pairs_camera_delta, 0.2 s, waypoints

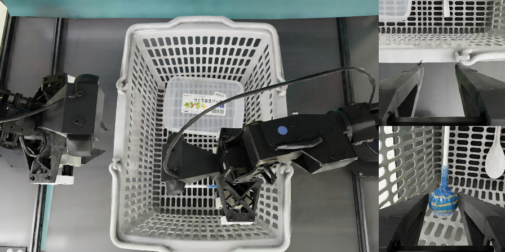R 65 112 528, -11 43 90, -1 -90 43, 24. L -149 23 475, 42 22 88, -1 97 -24, 32. Camera 795, -3 -24 -97

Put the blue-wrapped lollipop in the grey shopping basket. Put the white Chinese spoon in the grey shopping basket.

R: position x=-13 y=+15 z=+38 rotation rx=-0.6 ry=+2.3 rz=-0.5 grip=-24 | L: position x=-11 y=+2 z=+1 rotation rx=+0.1 ry=+0.7 rz=-0.2 grip=+1
